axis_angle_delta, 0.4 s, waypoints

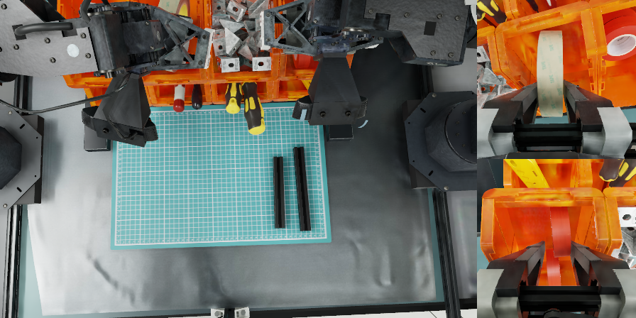R 116 -134 280, 34 7 -94, -1 100 7, 26. L 110 64 319, 49 -10 -87, 26 97 3, 23. Camera -158 -29 810, 18 0 -98, -4 -100 -1

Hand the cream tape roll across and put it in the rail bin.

right position: 0.0 -0.3 0.8; rotation: -0.29 0.13 -0.95 0.8; gripper: 2.7
left position: 0.1 0.0 1.3; rotation: -0.93 0.03 0.36 0.5; gripper: 0.0
